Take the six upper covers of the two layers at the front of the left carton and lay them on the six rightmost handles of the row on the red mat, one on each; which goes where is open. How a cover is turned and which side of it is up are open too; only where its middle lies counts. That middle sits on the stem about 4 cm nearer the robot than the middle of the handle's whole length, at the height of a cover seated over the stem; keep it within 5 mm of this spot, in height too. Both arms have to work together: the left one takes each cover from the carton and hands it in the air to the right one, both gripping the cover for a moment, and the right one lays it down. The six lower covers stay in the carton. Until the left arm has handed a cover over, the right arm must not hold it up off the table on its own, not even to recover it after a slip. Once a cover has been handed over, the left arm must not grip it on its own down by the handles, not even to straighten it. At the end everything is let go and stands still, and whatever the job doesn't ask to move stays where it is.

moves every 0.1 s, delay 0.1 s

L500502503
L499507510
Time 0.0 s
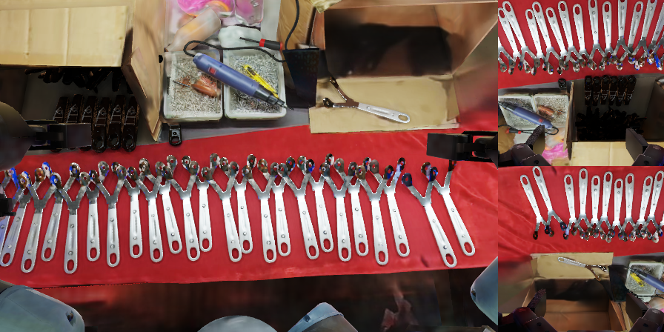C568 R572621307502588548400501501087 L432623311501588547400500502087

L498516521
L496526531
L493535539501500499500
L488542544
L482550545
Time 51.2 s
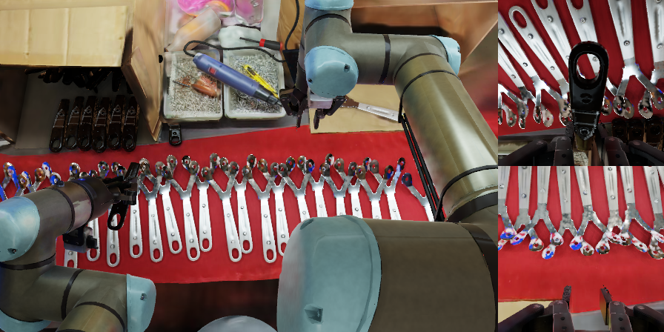C568 R520698353498598478400499503034 L437693318521584551403511521026

R370487481497508501500
R377487471496508501500
R386487464496507500500
R397488459496506500500
R409490458496505500500
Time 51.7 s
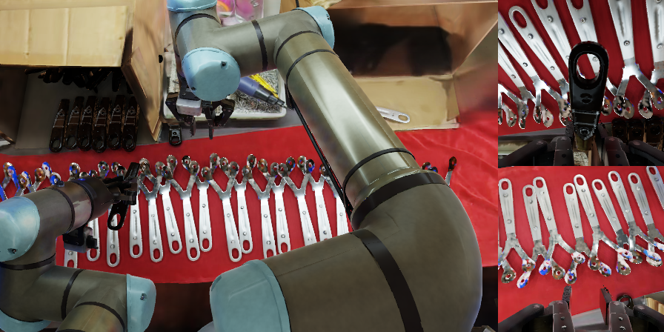C568 R465691341494596474401498515034 L437693318521584551403511521026

R424492459496505499500
R440494464497504499500
R457496471497503499500
R474498482
R489500492
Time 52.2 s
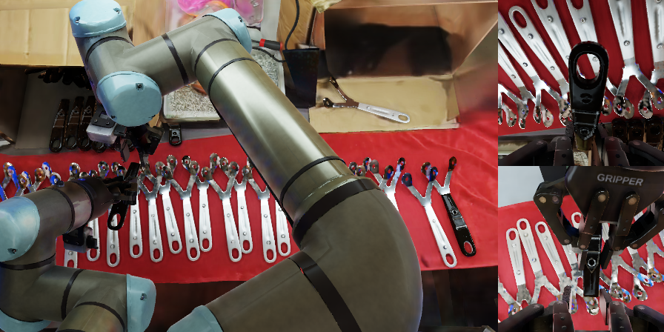C568 R439687326493595470402499520034 L437693318521584551403511521026

R497501498
hold
hold
R501502500
R501502500
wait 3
L500497501
L500493502
L500490503
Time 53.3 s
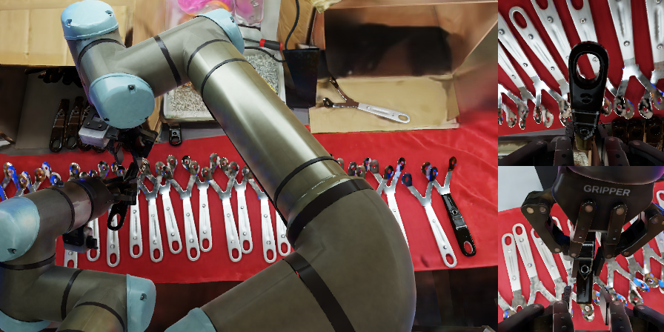C568 R438687325493595470402500520034 L437693318521584551403511521026

L501490503
L500490502
L500489501
L500490501
L500492501
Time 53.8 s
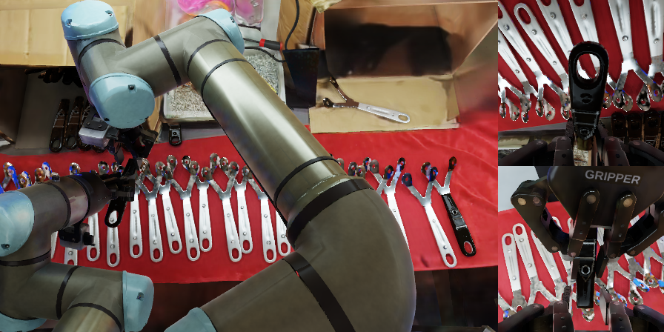C568 R438687325494595470402500520034 L437689318521584551403511521026

L500496501
L500497501
hold
hold
R500500499500500500466
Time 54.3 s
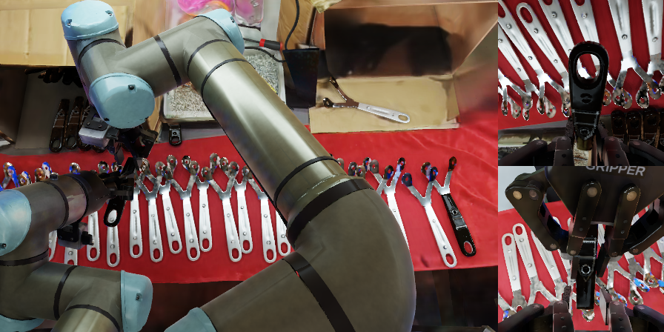C568 R438687325494595470402500520034 L437688318521584551403511521026

R500500499500500500466
R500500500500500500468
R499499500500500500476
R499499500500500500476
R499500500500500500476
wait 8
L500500500500500500514
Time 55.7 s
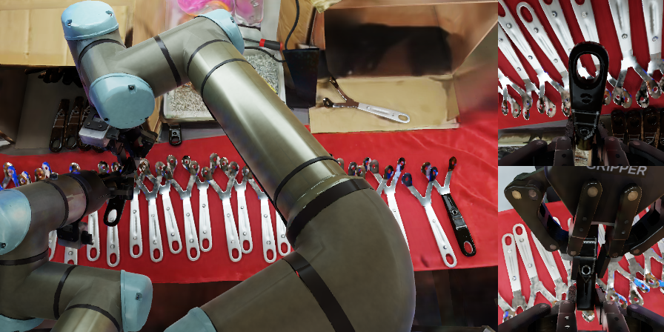C568 R438688325494595470402500520024 L437687318521584551403511521026

hold
L500499500
L500500498500500500496
L498495495500500500490
L497491492500500500490
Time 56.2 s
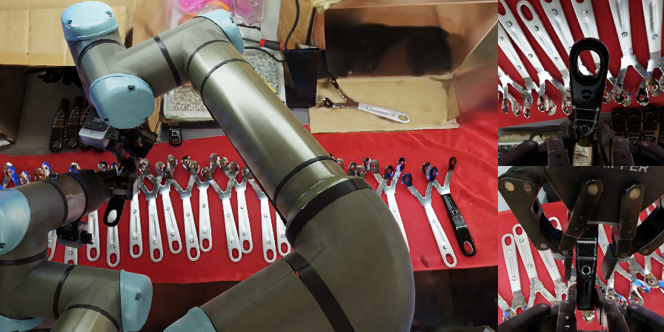C568 R438688325494595469402500520024 L437687318521583551403511521034

L497493493
L498493493
L498492493
L498492493
L500497497
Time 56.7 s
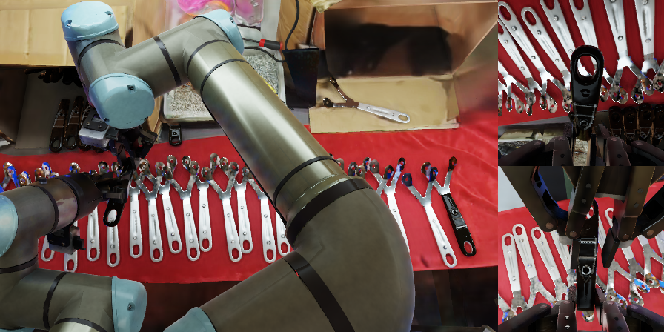C568 R438688325494595470402500520024 L436682315521583552403511521030

L500502499
L501502499
hold
hold
L500502499
L500502499
L500502499
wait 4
R505500502
R516502509501499500490
R535504519502498500490
R555507528503496501490
R573509533503495501490
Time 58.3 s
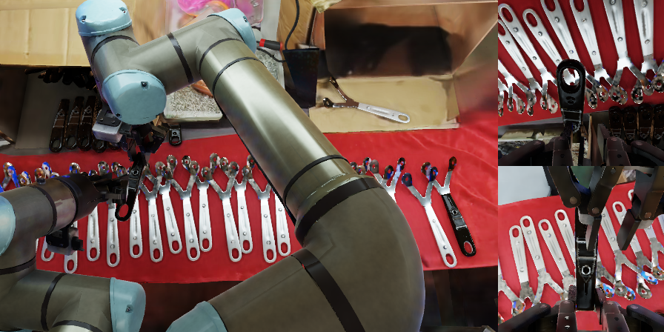C568 R448689331494596471402499518024 L436682315521583551403511521030

R589512534503494500490
R603514532504493499490
R615515526504492499490
R623515518503491499490
R629516508502491499490
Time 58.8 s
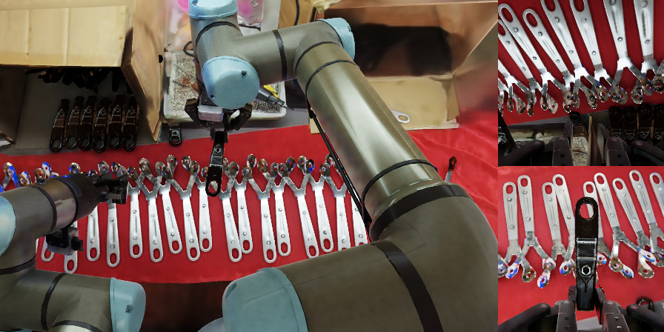C568 R495695345497597476400499507024 L436682315521583551403511521030

R631516497501491499490
R629516484500490499490
R623516473499490498490
R616516462498490498490
R606515454498491498490
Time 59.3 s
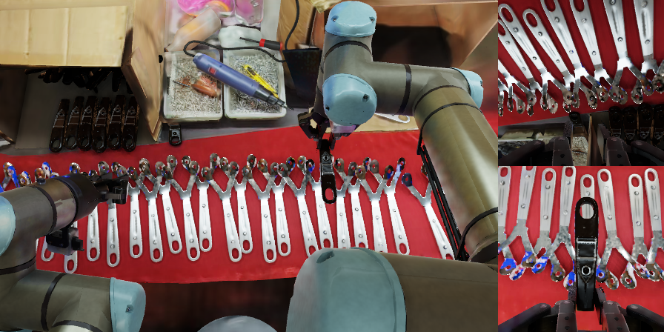C568 R552702338503597476400501492024 L436682315521583551403511521030

R594513449497492499490
R581512447496493500490
R567511448496493500490
R554510451496494500490
R541508458497495500490
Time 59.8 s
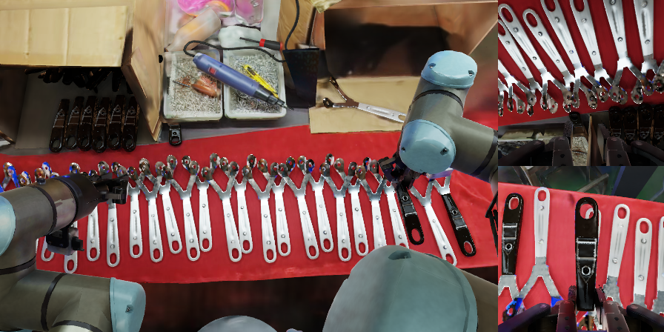C568 R585707317506596473402501481024 L436682315521583551403511521030

R529506468497497501490
R517503480
R507502491
R502501497
hold
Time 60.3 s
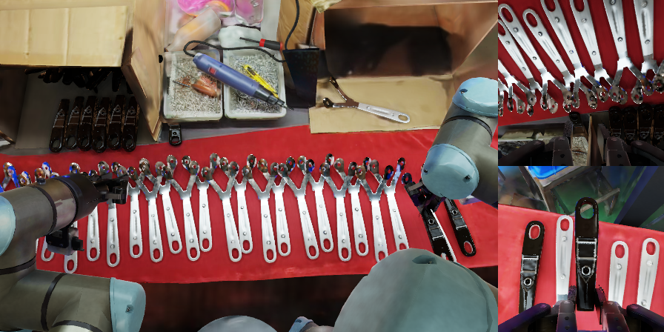C568 R596709307507595470403500477024 L436682315521583551403511521030

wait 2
L499499504
L495499515499498500500
L489498533499497500500
L482500551499495500500
L475507564499494500500
L467516573499493500500
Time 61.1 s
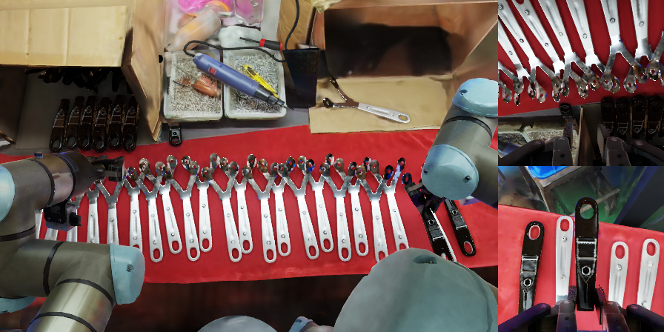C568 R596709307507595470403500477024 L430683330518584550402511516030

L459527577499493500500
L453537576499493500500
L449547570498493500500
L449551560499493500500
L453550548499494500500
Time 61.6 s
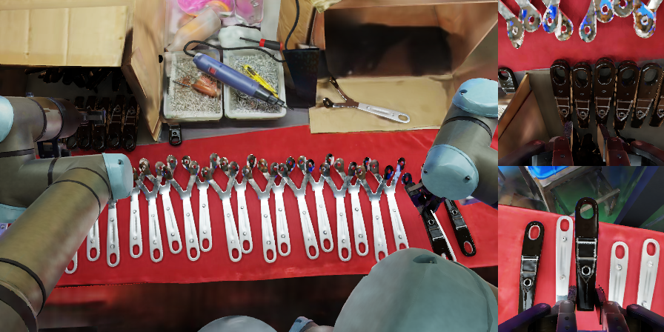C568 R596709307507595470403500477024 L409700363513586550401512505030

L463542535500495500500
L476528521
L489512509
L497502503
L499498502
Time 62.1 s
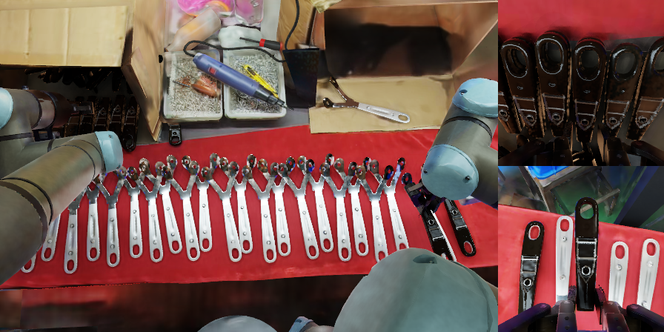C568 R596709307507595470403500477024 L399712371510586550401512500030

L500498502
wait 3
R504504501 L500501502
R508507502 L500503502
R507507502 L500503502
R507506502 L501503501
R507506503 L501503502
R508507502 L501504502
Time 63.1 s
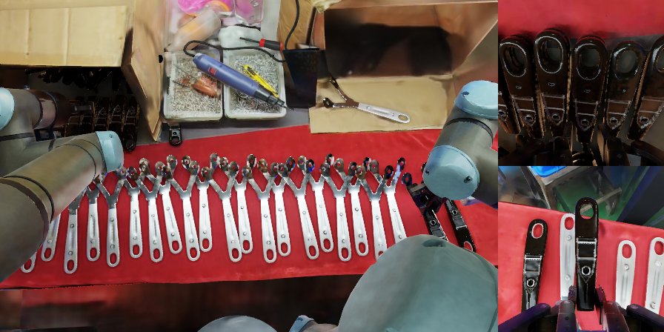C568 R598712307507595470403500477024 L399713372510586550401512500030

R507506503 L500504501
R507505502 L500504501
R507505502 L500504500
R506504502 L500504500
R505504502 L499503500
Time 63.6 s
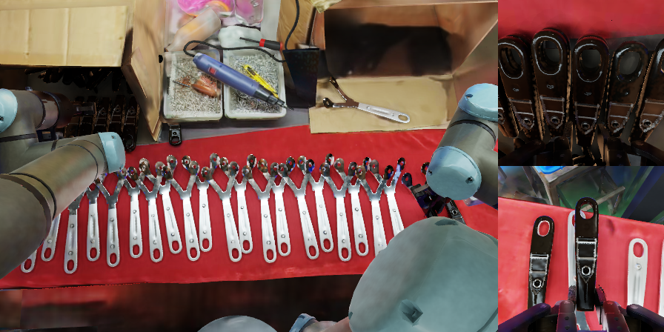C568 R601715308507595470403500477024 L399715373510586550401512500030

R505504502 L499503500
R505503502 L499502500
R505503502 L499502500
R504502502 L498502500
R504503502 L498502500
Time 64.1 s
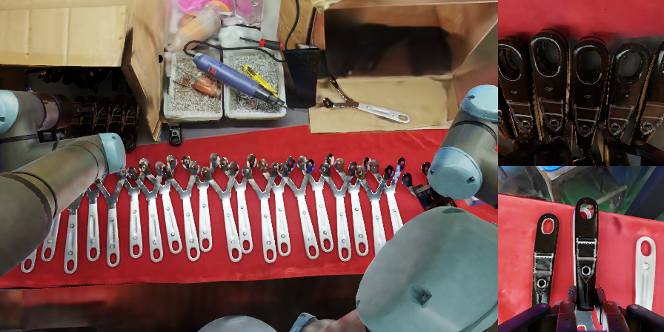C568 R603717308507595470403500477024 L399716373510586550401512500030

R503501502
R502502501
R501502501
R500503501 L499501500
R500503500
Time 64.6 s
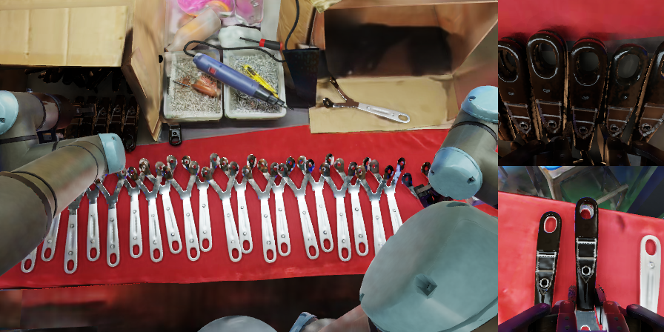C568 R604718308507595470403500477024 L399716372510586550401512500030

R500502500
R500502500
R500502501 L500501500
R500502500
R500502500 L500502500
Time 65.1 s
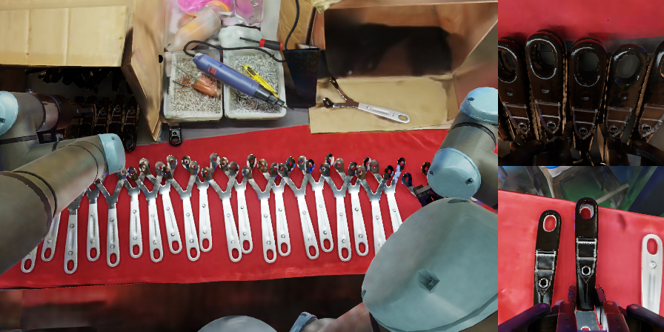C568 R604719308507595470403500477024 L399717372510586550401512500030

R500503500
R500502501
R500502500
R500502500
R500502500
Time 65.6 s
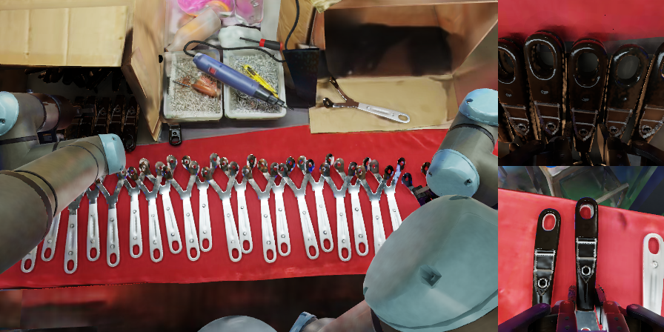C568 R604720308507595470403500477024 L399717373510586550401512500030

hold
R500501501500499500514 L500501500499500500469
L500501500499500500469
L500501500499500500470
R500499500500500500496 L500501499500500500473
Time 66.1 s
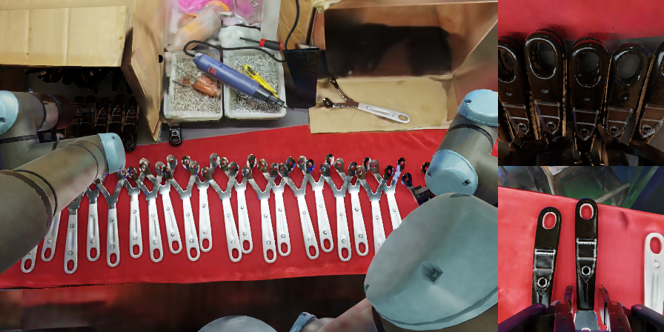C568 R604720309507595470403500477034 L399717373511586550401512500026

R500499500500500500490 L500501499500500500473
R500499500500500500490 L500501499500500500473
hold
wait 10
R500495500 L500495500
R500489500 L500489500
